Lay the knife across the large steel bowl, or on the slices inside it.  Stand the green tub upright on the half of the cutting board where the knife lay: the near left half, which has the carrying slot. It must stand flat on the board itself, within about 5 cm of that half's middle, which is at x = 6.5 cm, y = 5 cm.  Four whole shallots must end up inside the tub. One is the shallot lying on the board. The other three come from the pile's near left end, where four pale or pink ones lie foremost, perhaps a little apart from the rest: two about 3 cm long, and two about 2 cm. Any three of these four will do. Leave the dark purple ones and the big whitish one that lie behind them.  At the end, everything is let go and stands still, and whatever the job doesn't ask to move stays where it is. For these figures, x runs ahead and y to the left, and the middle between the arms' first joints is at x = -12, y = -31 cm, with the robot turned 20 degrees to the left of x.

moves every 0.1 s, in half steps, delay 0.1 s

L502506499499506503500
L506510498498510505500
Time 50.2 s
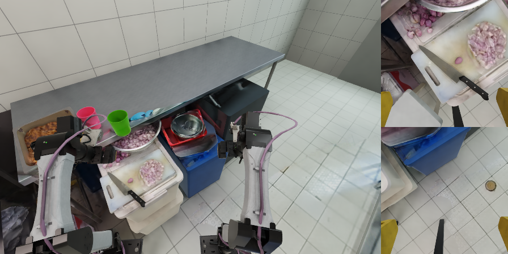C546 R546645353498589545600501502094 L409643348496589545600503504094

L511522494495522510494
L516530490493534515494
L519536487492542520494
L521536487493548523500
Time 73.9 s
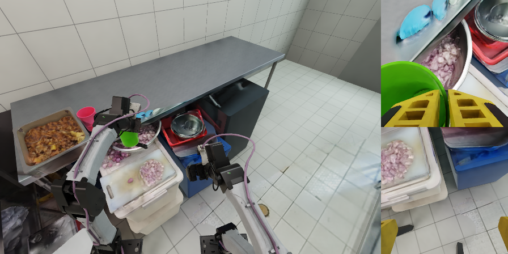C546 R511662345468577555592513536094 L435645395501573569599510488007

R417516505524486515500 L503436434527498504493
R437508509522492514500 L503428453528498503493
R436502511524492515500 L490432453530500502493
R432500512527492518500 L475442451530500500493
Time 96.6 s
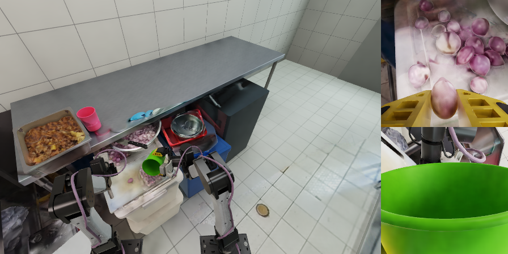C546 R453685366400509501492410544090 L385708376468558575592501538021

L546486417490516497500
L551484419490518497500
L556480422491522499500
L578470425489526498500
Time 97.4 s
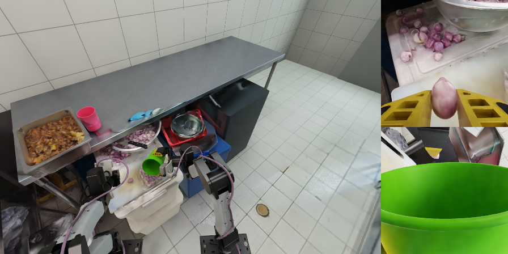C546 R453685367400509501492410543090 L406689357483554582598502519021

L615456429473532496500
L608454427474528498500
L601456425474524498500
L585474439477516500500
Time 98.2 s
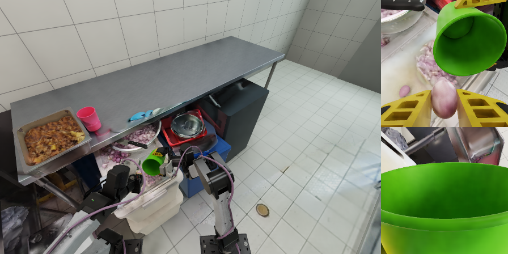C546 R453685367400509501492410543090 L445672344513563576598500482021

L538520531497486503500
L528514545504488499500
L517504551509490497500
L512494553513492494500
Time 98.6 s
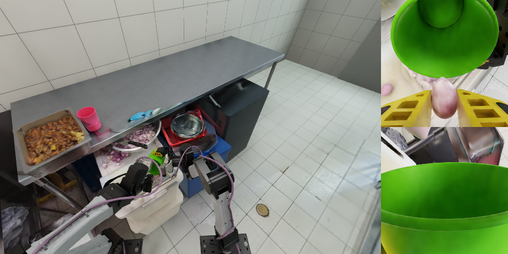C546 R453685367400509501492410543090 L453680348509570571599503484021

L507498546511494496500
L503500539509494497500
L501496529508496497500
L498498524506498498500
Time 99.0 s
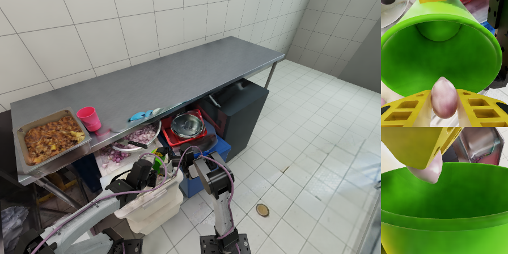C546 R453685367400509501492410543090 L455682354509567573599502486021

L496500520
L498502518
L499504517
L501506516
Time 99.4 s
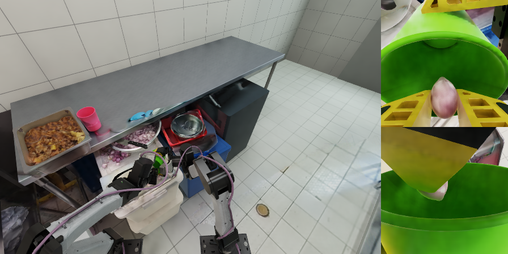C546 R453685367400509501492410543090 L455682357508566575599501488021

L500504513
L501502508
L499498504
L497498503
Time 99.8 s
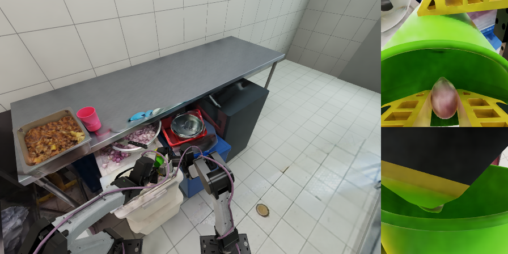C546 R453685367400509501492410543090 L456683359508566575599501488021

L496498501
L496500499
hold
hold
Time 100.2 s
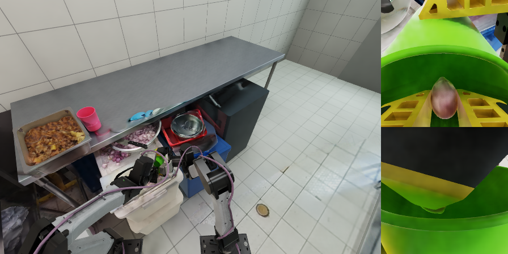C546 R453685367400509501492410543090 L456683359509566575599501488021

hold
hold
L499498498500498500514
L497498499500498500508
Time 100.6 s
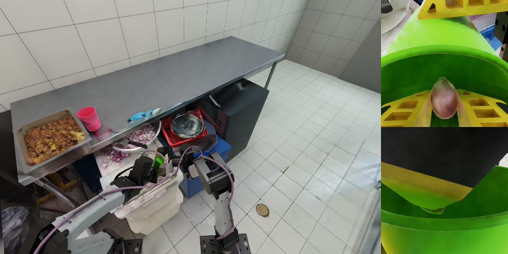C546 R453685367400509501492410543090 L456683359509566575599501487023

hold
hold
hold
hold
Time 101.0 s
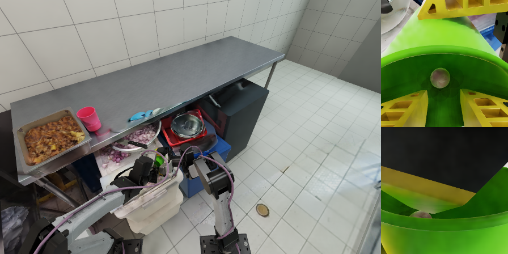C546 R453685367400509501492410543090 L456683359509566575599501487029

hold
hold
hold
L494494489
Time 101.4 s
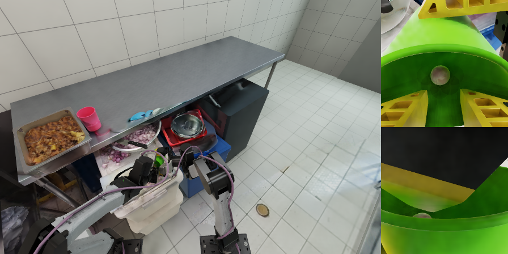C546 R453685367400509501492410543090 L456683359509566575599501487029

L491486480
L478476461
L464472445499496503500
L441486444497492503500
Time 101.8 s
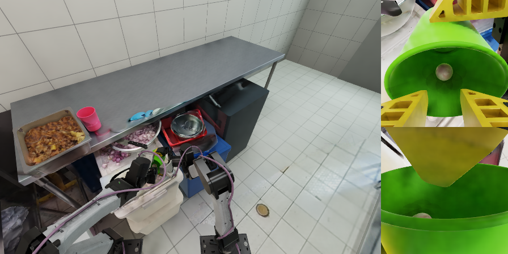C546 R453685367400509501492410543090 L453679356509564577599500488029

L423508448494488506500
L430530461490488508500
L430548473490488508500
L432552485491490505500
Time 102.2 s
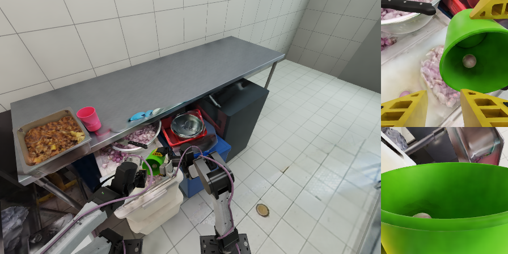C546 R453685367400509501492410543090 L442674350503561579600500496029

L426554494493488504500
L432548504499490503504
L439544514503494501500
L439542521504494501500
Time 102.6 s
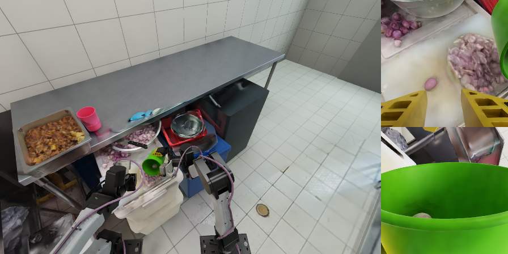C546 R453685367400509501492410543090 L427682348491564576599502510031

L441538526508496499500
L443538530509496501500
L443538532511496501500
L442536535511496501505
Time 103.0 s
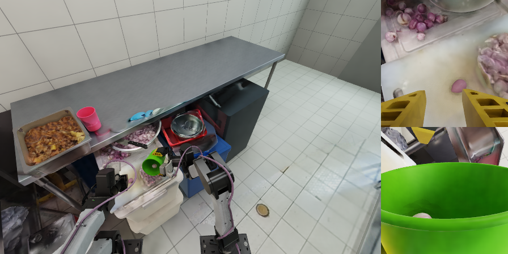C546 R453685367400509501492410543090 L414689350482564575598503521033

L440532535513496502505
L438530536515496501500
L437524538518494502500
L435524539516494505500
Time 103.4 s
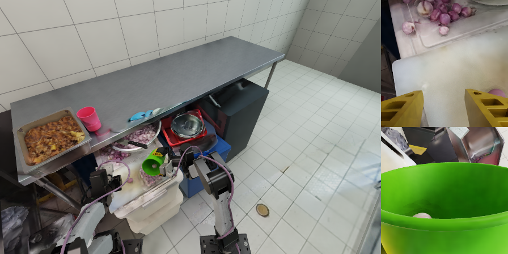C546 R453685367400509501492410543090 L401698353475565572595502531037

L435524539516494505500
L438522549516494505500
L439520557516494505500
L447512562516496505500
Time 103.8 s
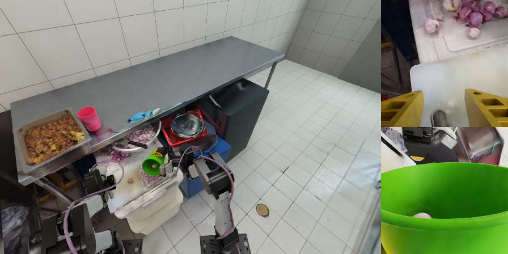C546 R453685367400509501492410543090 L390706356469564570592502539037

L453494573520498508500
L462484574520500508500
L471486565515500507500
L478492552512500504500
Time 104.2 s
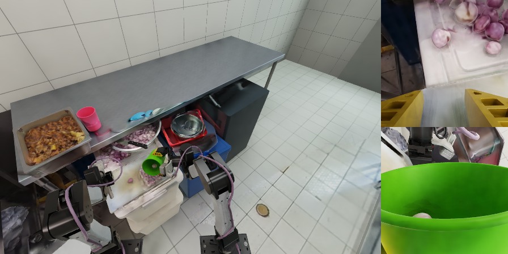C546 R453685367400509501492410543090 L383709365466562571591502542037

L483498542510500503500
L488502532507500502500
L490502527
L492502526
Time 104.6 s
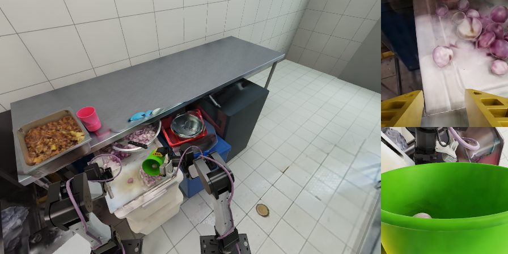C546 R453685367400509501492410543090 L380710370465559572590502543037

L492502526504500501500
L492504526
L491504524
L496504518
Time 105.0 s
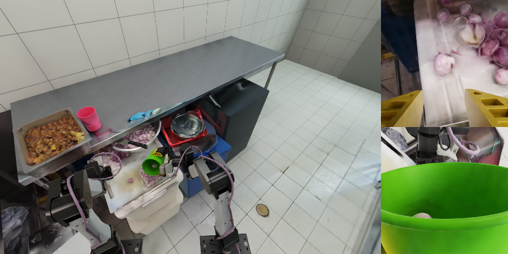C546 R453685367400509501492410543090 L378710372464559572590502543037

L498504513
L501504510
L501504508
L501502508
L499502509
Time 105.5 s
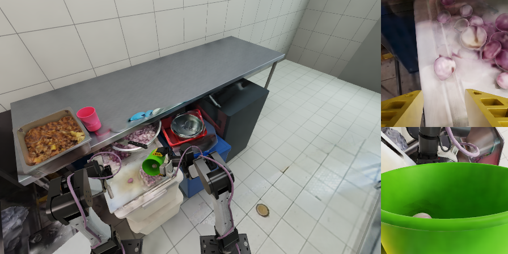C546 R453685367400509501492410543090 L378710373464559572590502544037

L501502508
L500500506
L501498504
L501498504
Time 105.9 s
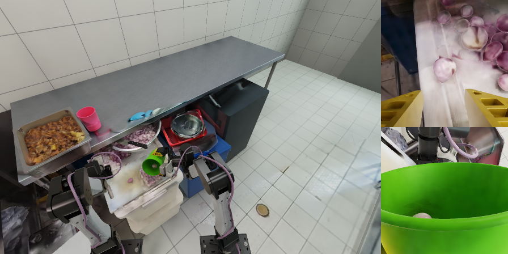C546 R453685367400509501492410543090 L378711374464558573590501544037

hold
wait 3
L499504503
L496508508
L492516520
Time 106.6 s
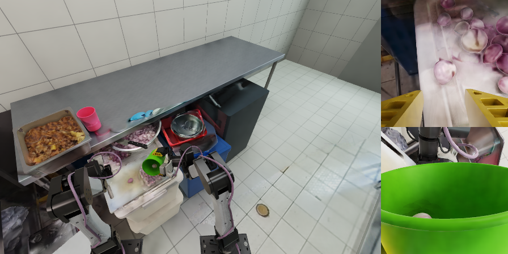C546 R453685367400509501492410543090 L377711375464558573590501544037

L487522530
L485524537
L484522539
L488514532
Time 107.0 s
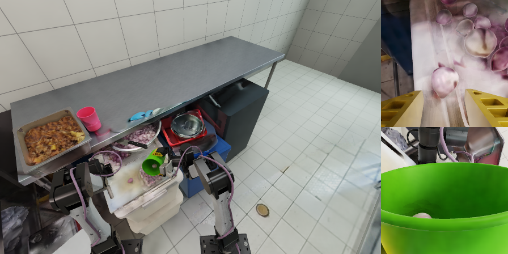C546 R453685367400509501492410543090 L375715379464559572590501544037

L491510522
L498504511
L499502504
hold
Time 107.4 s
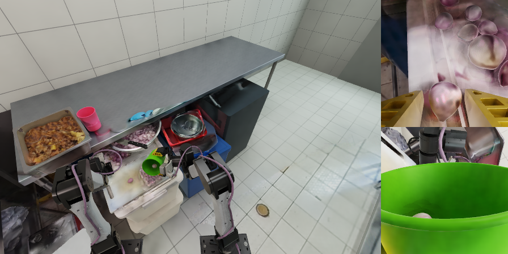C546 R453685367400509501492410543090 L373717383464558573590501544037

hold
L503500501500498500495
L503500501500498500495
L502500499500500500492
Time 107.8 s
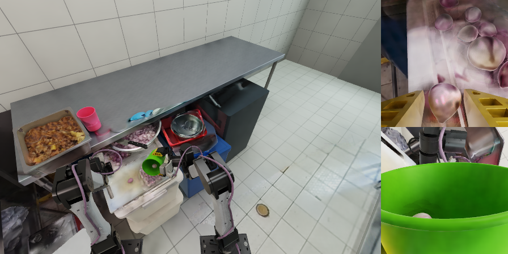C546 R453685367400509501492410543090 L374717383464558573590501544034

L499502498500498500492
L497500499500498500492
L497502499498498501492
L497502499498500501492
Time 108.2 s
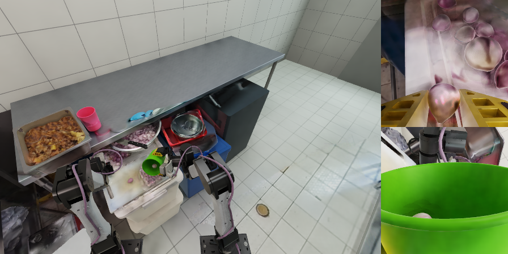C546 R453685367400509501492410543090 L374717383464558573590501544026

L499502498498500501495
L499502498498500501506
L503494490
L506488485
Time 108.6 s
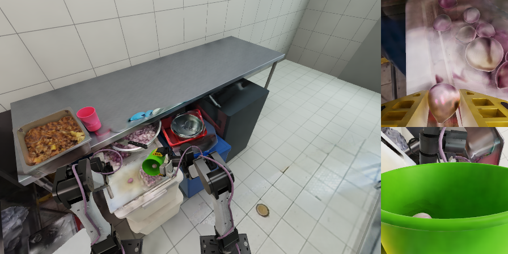C546 R453685367400509501492410543090 L374717383464558573590501544026

L517472464
L527456444
L534450427500504500500
L537454424500508500500
L538472426497510499500
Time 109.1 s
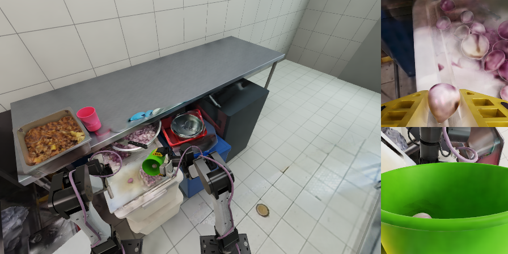C546 R453685367400509501492410543090 L377710376463557574590501544026

L546482425495514498500
L551482426495518498500
L555480426495520498500
L575468430493528498500
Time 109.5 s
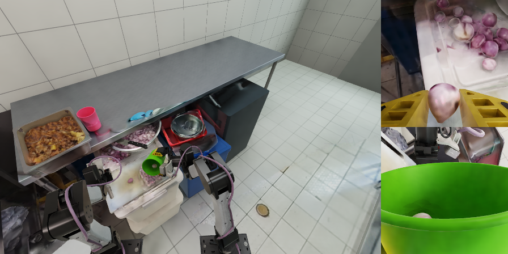C546 R453685367400509501492410543090 L383704365466556576592501540026

L597460431490534497500
L617454435486540496500
L630460435481544494500
L631474432474544492500
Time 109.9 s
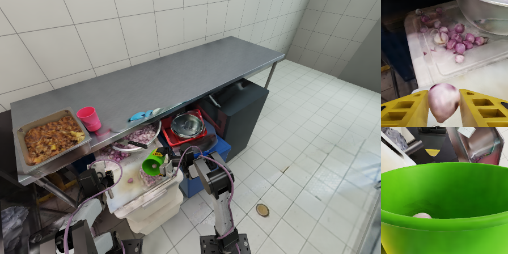C546 R453685367400509501492410543090 L395691357475552582596503527026

L627476431471544491500
L623466433472542493500
L622462431473542494500
L607468436475534496500
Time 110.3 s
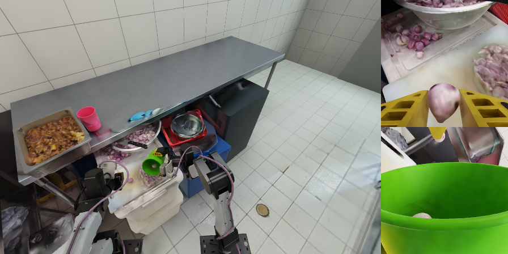C546 R453685367400509501492410543090 L416680350495556582600503504026

L587478441478526497500
L570484446478518499500
L569488460483512499500
L571490474487508500500
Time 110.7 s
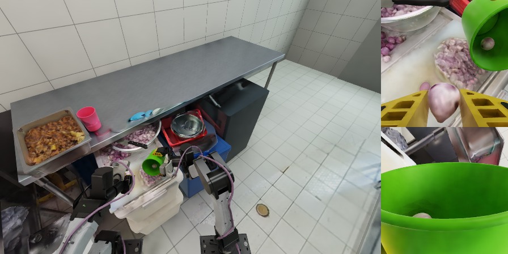C546 R453685367400509501492410543090 L433673344512561578599502484026

L564498484490502501500
L551512508494494500500
L546518529498488501500
L539516540502486499500
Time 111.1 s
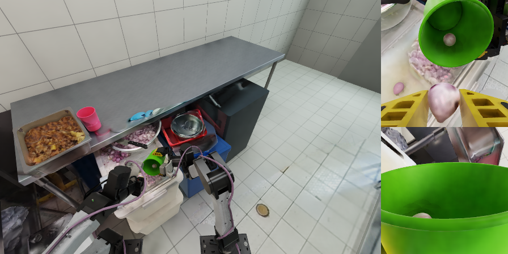C546 R453685367400509501492410543090 L447674342517567573597502475026

L529512549507488496500
L516504552511490494500
L510498549513492494500
L509502544511494494500
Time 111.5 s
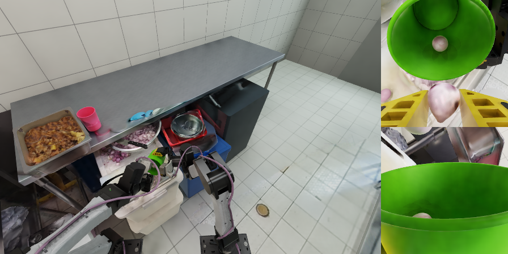C546 R453685367400509501492410543090 L453680348514569571597503478026

L505506534509496495500
L503502527507496496500
L500504519506498498500
L501508515
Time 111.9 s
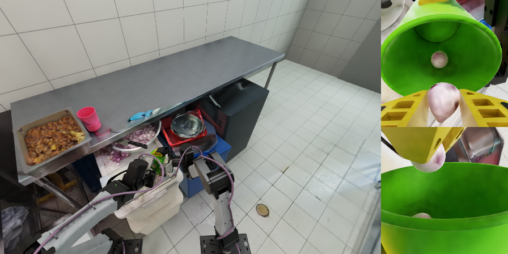C546 R453685367400509501492410543090 L454681354514567573598502479026

L499508515
L499510515
L499510515
L499506511
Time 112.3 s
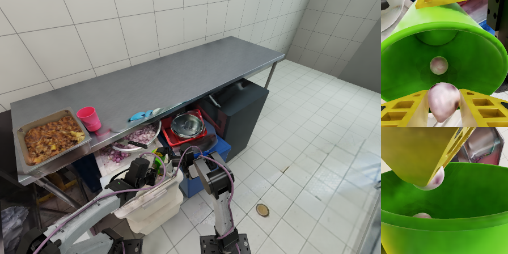C546 R453685367400509501492410543090 L455683356513567573598502480026

L498502505
hold
L496500499
L496502499
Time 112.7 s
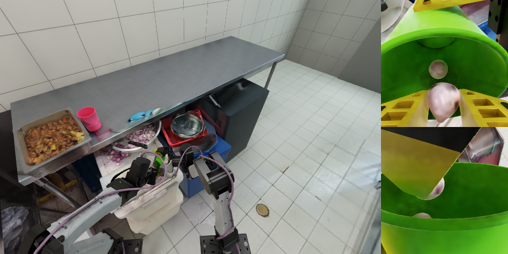C546 R453685367400509501492410543090 L455683357513566574598502480026

L495502498
L497504497
L499504496
L499502496
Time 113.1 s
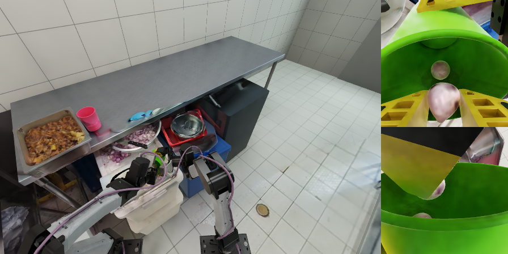C546 R453685367400509501492410543090 L455683357513566574598502481026

hold
hold
hold
hold
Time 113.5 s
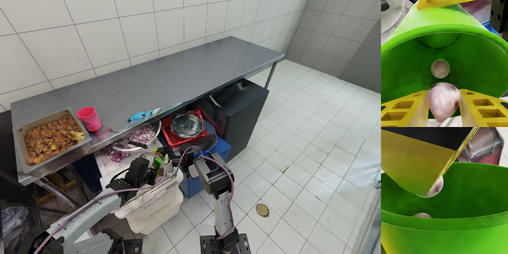C546 R453685367400509501492410543090 L455683357514566574598502480026

hold
hold
L500500500500500500514
L500500500500500500508
hold
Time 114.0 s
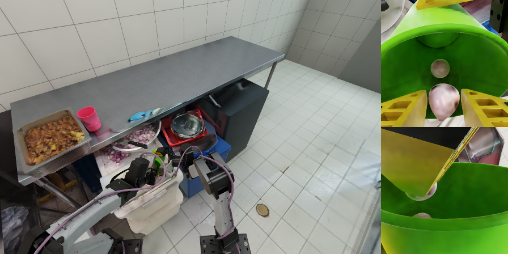C546 R453685367400509501492410543090 L455683357514566574598502480034

hold
hold
hold
hold
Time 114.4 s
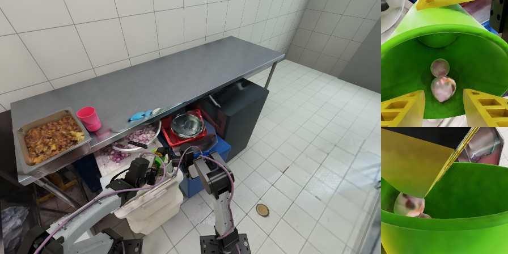C546 R453685367400509501492410543090 L455683357514566574598502480034

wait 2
L496494489
L491486480
L475476458500498500500
L461474441496496501500
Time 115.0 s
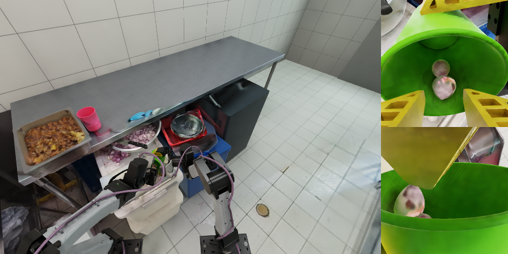C546 R453685367400509501492410543090 L454681356515564575598501480034

L464490449492496503500
L447510457489488504500
L432528462485482505500
L431530464487482505500
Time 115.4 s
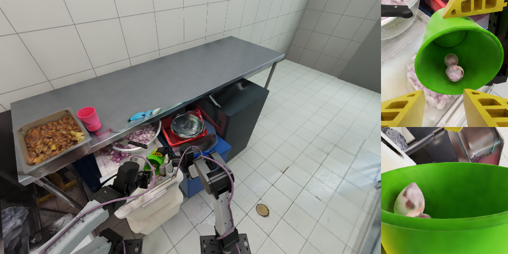C546 R453685367400509501492410543090 L448675350512562578599500484034

R500500500498500501490 L432532479491478503500
L430542494491476503500
R500500500496500501490 L435548501491476503500
R499500498494500502490 L441548518494474502500
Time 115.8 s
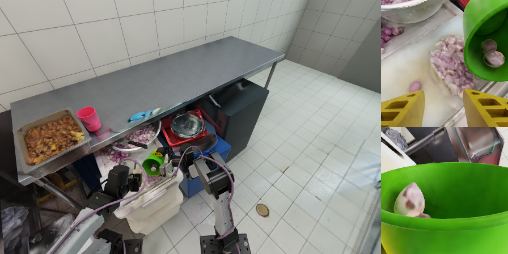C546 R453685367400509501493410544090 L435680348500564577600501499034

R499500498490500501490 L448544535498472501500
R499502496490500501490 L453538541502472499500
R501504496488500502490 L448542547502468499500
R501504496488500502490 L443540549506464500500
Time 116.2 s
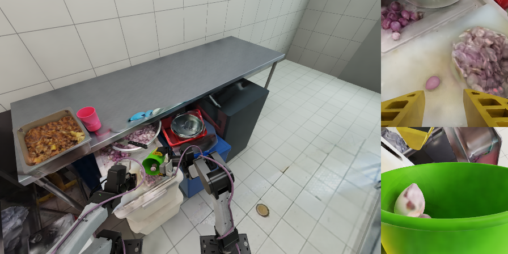C546 R453684367400508501494412547090 L426689351490568572599502512034

R501506496485500501490 L443528551511464501500
R501508496485500501490 L442530554511462501500
R501510496485500501490 L438530555511460501500
R500510494487500500490 L440530552511462501500
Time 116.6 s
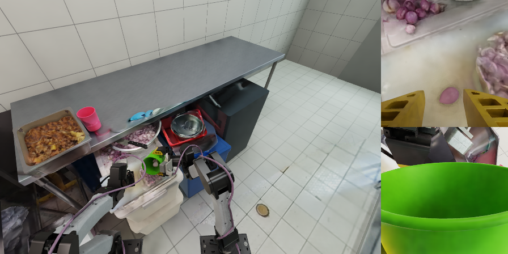C546 R453683367400507501495414551090 L417698358478569569596503528034

R501512496487498500490 L439526557511464501500
R501512496489498499490 L440518567513468502500
R501512496491498499490 L442512571513470502500
R501510496494498500490 L448500577514476504500
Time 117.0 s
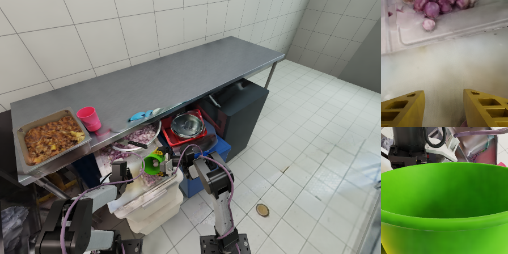C546 R453683366400506501495417555090 L408707364467570563590504543034

R501510496 L455492572514482504500
R501510496 L462492564511486502500
R501510496 L468496549509488501500
R499508496 L473500539505490502500
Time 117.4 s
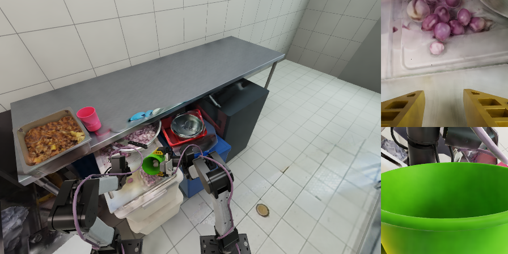C546 R453684366400506501495418557090 L402708373462568563587503550034

R499504498 L479500531504492501500
L484500529503494501500
L484500527503494501500
L486500526
